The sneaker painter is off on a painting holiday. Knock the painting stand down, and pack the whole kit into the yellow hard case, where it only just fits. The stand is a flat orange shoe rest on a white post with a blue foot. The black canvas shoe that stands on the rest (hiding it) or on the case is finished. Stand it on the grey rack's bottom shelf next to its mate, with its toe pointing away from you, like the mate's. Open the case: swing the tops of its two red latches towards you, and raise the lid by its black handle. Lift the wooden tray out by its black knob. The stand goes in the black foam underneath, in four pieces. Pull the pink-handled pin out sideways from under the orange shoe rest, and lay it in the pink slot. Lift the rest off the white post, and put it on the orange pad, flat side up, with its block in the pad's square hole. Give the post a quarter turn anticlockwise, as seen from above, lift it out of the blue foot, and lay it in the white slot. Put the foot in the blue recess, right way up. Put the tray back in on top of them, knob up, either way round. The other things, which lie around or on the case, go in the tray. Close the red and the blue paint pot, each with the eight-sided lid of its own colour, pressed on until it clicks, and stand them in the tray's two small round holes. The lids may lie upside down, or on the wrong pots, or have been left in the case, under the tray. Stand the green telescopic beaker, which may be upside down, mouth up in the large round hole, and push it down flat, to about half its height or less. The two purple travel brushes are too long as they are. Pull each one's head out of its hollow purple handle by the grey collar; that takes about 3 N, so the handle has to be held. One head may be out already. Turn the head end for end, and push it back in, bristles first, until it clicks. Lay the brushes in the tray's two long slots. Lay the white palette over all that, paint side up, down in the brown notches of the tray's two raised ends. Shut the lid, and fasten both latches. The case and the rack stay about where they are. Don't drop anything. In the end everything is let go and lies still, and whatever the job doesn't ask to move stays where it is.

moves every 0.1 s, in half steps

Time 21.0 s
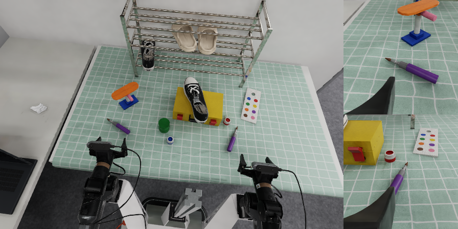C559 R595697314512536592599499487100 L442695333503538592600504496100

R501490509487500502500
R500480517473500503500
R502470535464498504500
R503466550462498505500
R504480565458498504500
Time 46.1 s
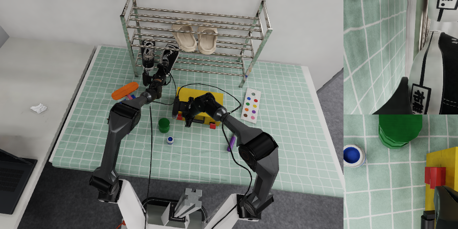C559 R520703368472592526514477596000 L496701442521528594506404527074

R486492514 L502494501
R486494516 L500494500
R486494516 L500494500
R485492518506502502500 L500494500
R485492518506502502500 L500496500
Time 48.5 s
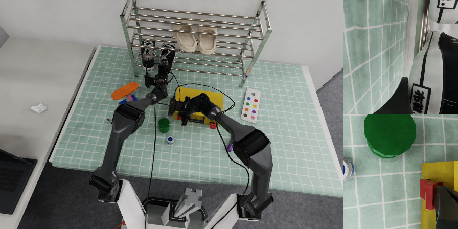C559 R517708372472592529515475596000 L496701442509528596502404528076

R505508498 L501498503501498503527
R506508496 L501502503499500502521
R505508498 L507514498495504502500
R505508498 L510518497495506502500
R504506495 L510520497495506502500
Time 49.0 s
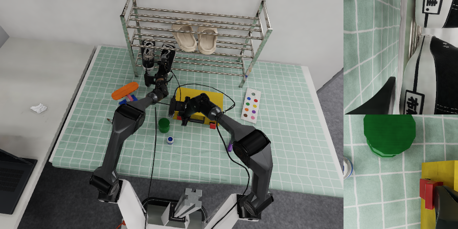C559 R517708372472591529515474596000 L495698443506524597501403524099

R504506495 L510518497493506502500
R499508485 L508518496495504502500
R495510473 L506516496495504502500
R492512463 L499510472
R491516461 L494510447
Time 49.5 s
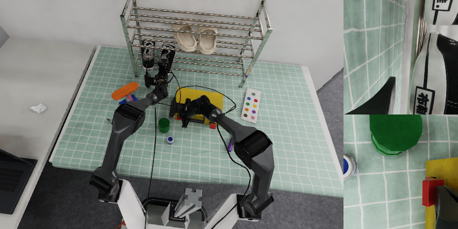C559 R517709370472591529515474595000 L495702441508528596503404528099

R492512469 L488504428
R493506483 L487488425
R498474493 L496484446505500498500
R501446498 L503492469
R531440492499500502530 L505496487
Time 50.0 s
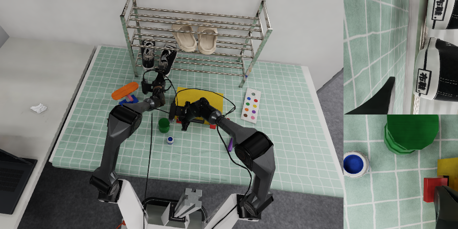C559 R517709366472592526515477596005 L492700431507527596503404527100

R555440490501500504530 L505498491
R560454492501500504520 L505498491
R570478489 L505498491
R572494483499498504500 L505498493
R574498484 L504500495
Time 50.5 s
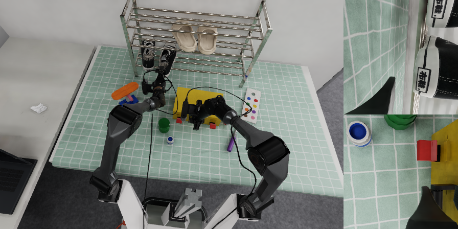C559 R531704364470592525516479597029 L493700430508527596502404527100

R554494492 L501500498
R533502503
R518512509505500504500
R514518509
R509514510
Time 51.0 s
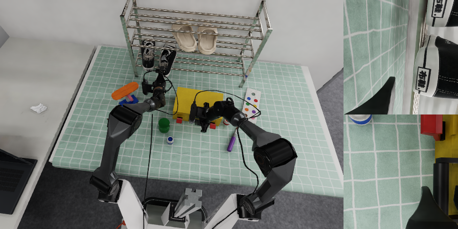C559 R538707363469592525515479597029 L493700430508527596502404527100

R501512509
R494512511501500503500
R490514509
R490514509
R490512509
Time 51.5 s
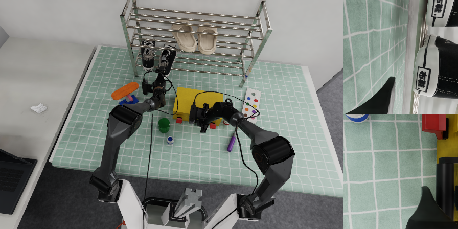C559 R538710363468592524516480597029 L493700430508527596502404527100

R488512509
R489508507
R492504506
R492500504
R493498502
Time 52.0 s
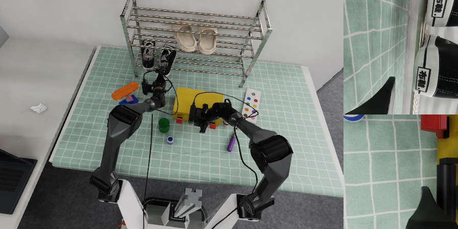C559 R537712364468591525516480597029 L493700430508527596502404527100

R493496502
R493496502
R495498502
R495498502
R497498503
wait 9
R500500500500498500471
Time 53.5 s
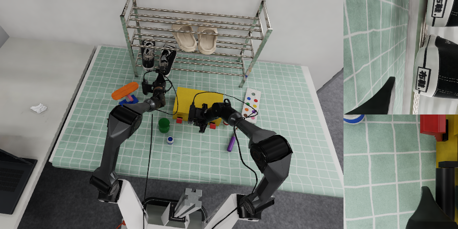C559 R537712365468591525516479596023 L493700430508527596502404527100

R500500500500498500471
R501500498500498500483
R501500498500498500483
R501500498500498500483
R501474503507500498490
R502450505511502498490
R506414519522504497490
R508380531531504496490
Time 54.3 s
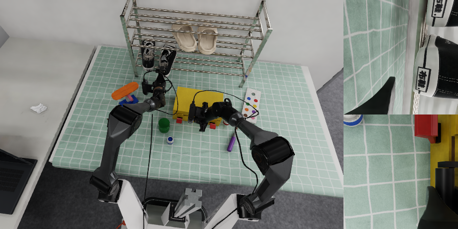C559 R537709365469591528516476596018 L493700430508527596502404527100

R514364550538504495490
R518360564541504493490
R520368580543502494490
R521372590544502495490
R524382604549502494490
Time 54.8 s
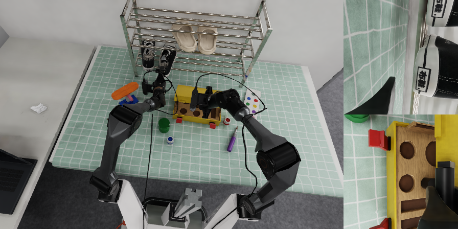C559 R538687375472585545515457589018 L493700430508527596502404527100

R526390616549502494490
R525414613544502495490
R525430609540502495490
R522448593534502495490
R521460590532502494490
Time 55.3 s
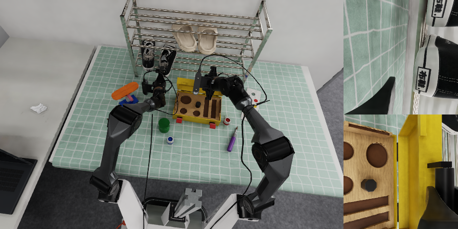C559 R542671396475571566513435575018 L493700430508527596502404527100

R522468593532502494490
R521474588529502496490
R520482586527502497490
R518490579523502495490
R517494570520502497490
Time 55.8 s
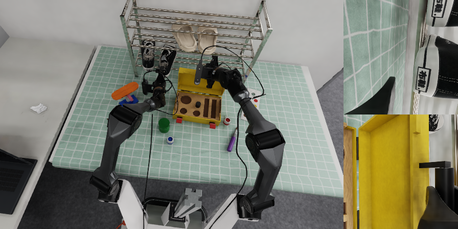C559 R545668413476559577511423563018 L493700430508527596502404527100

R515496559518502496490
R511498540513502498490
R509500533511502498490
R509500529509502499490
R509500529509502499490
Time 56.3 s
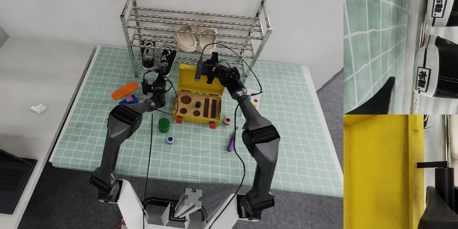C559 R546668420477554581510419557018 L493700430508527596502404527100

R510502527509502499490
R508500524509502499490
R509500522507502498490
R509502522507502498490
R507500517505502498490
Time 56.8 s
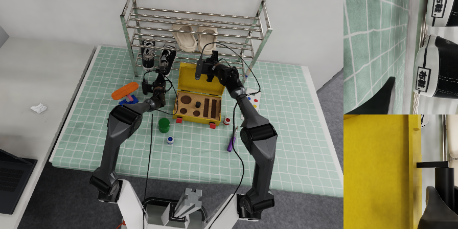C559 R547669424477551583509416554018 L493700430508527596502404527100

R507500511
R504498506
R505498504
R505498504
R505498504
R505498504
R503498503
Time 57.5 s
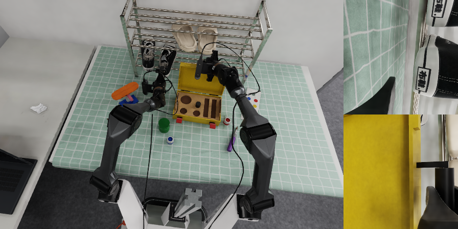C559 R547669425478550584509416553018 L493700430508527596502404527100

R504498501
hold
R504498501
hold
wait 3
R502498501502500501514 L497492473500506506461
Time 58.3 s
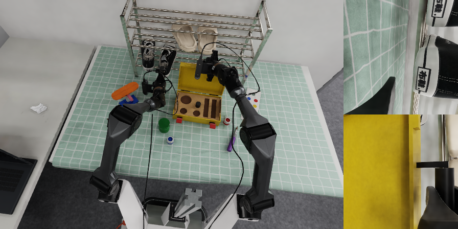C559 R547669425478550584509416553018 L493700429508527596503404527093

R502498501502500501513 L493486449499512515461
R502498501502500501511 L490486426497516520475
L490482420497520520494
R499504497 L494470417499522521500
R497504497 L499472442499516515500
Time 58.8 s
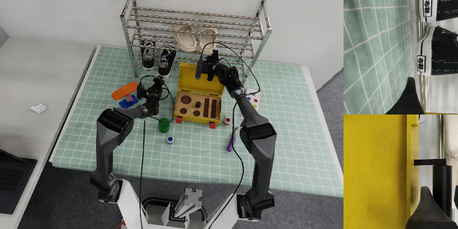C559 R548669426478549584508415552030 L490697415515532594519406529061

R500494481 L499474442499516515500
R501484467 L498474434498518516500
R503472456499500504500 L497472420499520521500
R500472466 L499478442500516517500
R497484467497508509500 L500478441500516517500
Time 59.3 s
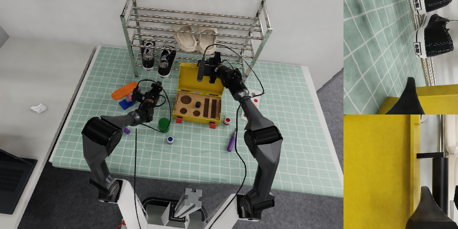C559 R550666420479550584509416553030 L488692402522535591533410527061

R494498464493516514500 L496476433499520521500
R495506462491520518500 L497476427496522522500
R489514466490526522500 L495478432497524526500
R489522471487532525500 L494480439497528531500
R489530473486536527520 L496486446496532535500
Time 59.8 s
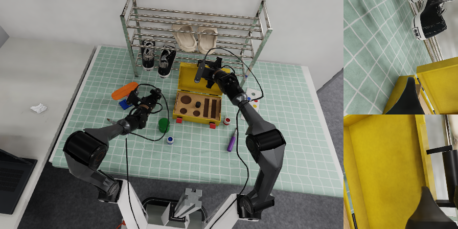C559 R550670414487554583529422555035 L487688388530542586552418522061

R489536471484538528520 L495488454495532537500
R492540469482540527510 L495492462495532538500
R493540468482540527500 L495492466495532537500
R494538468482540527500 L495494473495532537500
R494540468482540527500 L495490477496532535500
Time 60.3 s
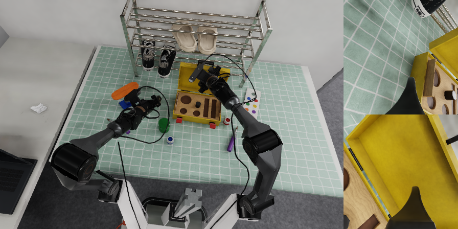C559 R548677409498561579558436551049 L486688379536555575576436510061

R494542470482540527500 L497486484497530533500
R494546470480540527500 L497484486497532533500
R493552468478540526500 L500486489497534531500
R493554468478542526500 L502486488496534528500
R492550469480542527500 L504486489496532530500
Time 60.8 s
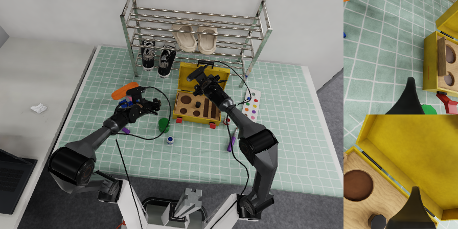C559 R547684404505569572579453540049 L485688375538566565589455494061

R492546469480542527500 L501486490497532533500
R491542471480540527500 L501488490499532533500
R490542469482540527500 L501490490498534535500
R488542468482540527500 L500492489496532535500
R486544467480540527500 L499494491496532535500
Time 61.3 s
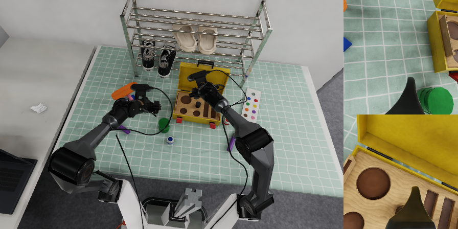C559 R546693398510579561595474517049 L484687372534578553594479472061

R488546468480540527500 L500498489493532536500
R488542468480538527500 L503500491494532534500
R490530475485528518500 L505500493496522524500
R493524478486524516500 L505500498496516516500
R494522481489522513500 L506498500498512512500
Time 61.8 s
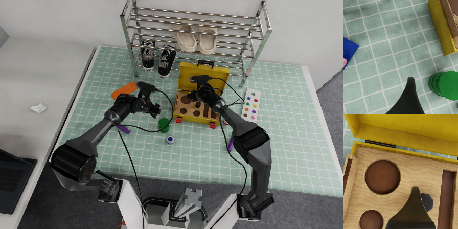C559 R544700394510585551599490498049 L483687369527585545590495456061

R494522481489522513500 L508498501499510510500
R494522481490520511500 L508498501499508508500
R495520483489514507500 L508498503498506506500
R495520483489512507500 L508496503
R494522481489514507500 L509496505
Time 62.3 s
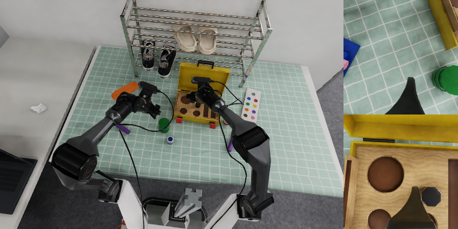C559 R543702392508588547599497488049 L483687369524587543588500452061

R494522481490516509500 L509496505
R495518483491512507500 L509496505
R498516487490506503500 L507498505
R500512489492502499500 L506498502
R501510490494502498500
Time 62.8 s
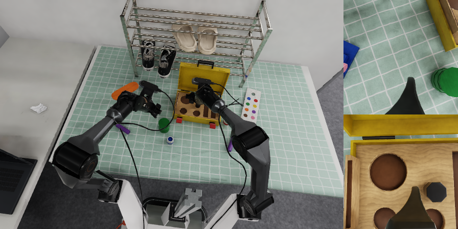C559 R542704391507589544598501483049 L484687369524587543587500451061

R503508491494502498500
R503508492
R503506492
R499504496
hold
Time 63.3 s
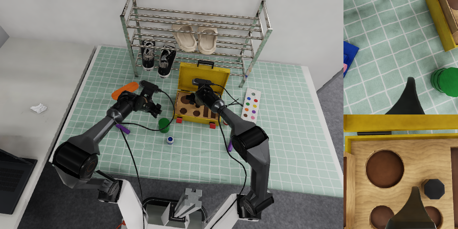C559 R543705389508590542598500482049 L484687369524587543587500451061

hold
hold
R497496501
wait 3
R499514504
R499524508
R499530510502498501500
